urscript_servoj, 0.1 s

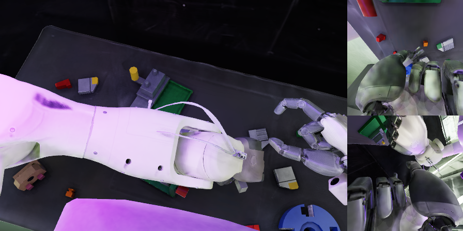R joints 66 -79 13 113 -66 -10 14, 424 -140 282, 10 90 -43, -99 3 -16, 46, tips -49 -65 202, -45 -120 202, -21 -75 99, -2 -79 92, 15 -87 82. L joints 93 -17 -18 97 -112 25 -5, 356 -109 114, 7 6 -100, 52 -86 -2, 6, tips -39 90 191, -40 103 192, -20 75 102, 0 77 96, 19 83 84. Camera 187 3 796, 38 9 -92, 24 -97 0
servoj([1.1601, -1.3810, 0.2186, 1.9724, -1.1510, -0.1786, 0.2386]) # right
rq_move(131) # right
set_thumb([-0.049, -0.065, 0.202]) # right
set_index([-0.045, -0.120, 0.202]) # right
set_middle([-0.021, -0.075, 0.099]) # right
set_ring([-0.002, -0.079, 0.092]) # right
set_little([0.015, -0.087, 0.082]) # right
servoj([1.6271, -0.2924, -0.3138, 1.6967, -1.9488, 0.4371, -0.0922]) # left
rq_move(240) # left
set_thumb([-0.039, 0.090, 0.191]) # left
set_index([-0.040, 0.103, 0.192]) # left
set_middle([-0.020, 0.075, 0.102]) # left
set_ring([0.000, 0.077, 0.096]) # left
set_little([0.019, 0.083, 0.084]) # left

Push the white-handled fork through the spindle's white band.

servoj([1.1730, -1.3897, 0.2250, 1.9877, -1.1892, -0.1800, 0.2222]) # right
rq_move(126) # right
set_thumb([-0.049, -0.066, 0.202]) # right
set_index([-0.045, -0.119, 0.202]) # right
servoj([1.6364, -0.3104, -0.2886, 1.6913, -1.9100, 0.4540, -0.0821]) # left
rq_move(255) # left
set_ring([0.000, 0.077, 0.095]) # left
